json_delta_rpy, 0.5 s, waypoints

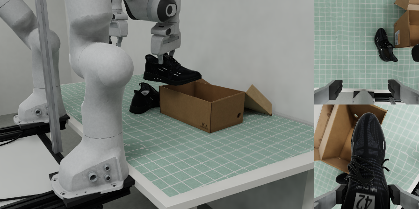R 417 -18 264, 1 12 -99, -89 -45 -7, 68. L 333 298 309, -1 0 -100, 4 -100 0, 78. Camera -307 -1040 454, 53 80 -30, 83 -55 0

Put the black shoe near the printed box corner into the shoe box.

{"right": {"position": {"x": 153.5, "y": -53.2, "z": 1.3}, "rotation": {"roll": 1.9, "pitch": -3.2, "yaw": -27.9}, "grip": 0.35}, "left": {"position": {"x": 94.1, "y": -112.7, "z": -121.9}, "rotation": {"roll": -0.4, "pitch": 4.1, "yaw": 8.1}}}
